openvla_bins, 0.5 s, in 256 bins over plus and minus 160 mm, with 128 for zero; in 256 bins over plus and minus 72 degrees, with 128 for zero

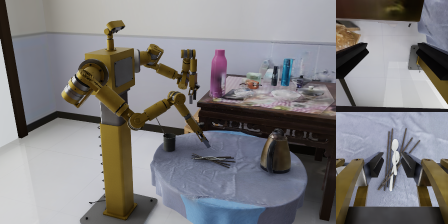R 235 189 1830, 55 73 40, 11 41 -91, 37. L 191 -73 2354, 1 94 34, -33 32 -89, 91. Camera 920, 0 -94 -34

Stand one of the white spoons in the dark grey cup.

135 156 137 124 127 124 106 128 128 128 128 128 128 255
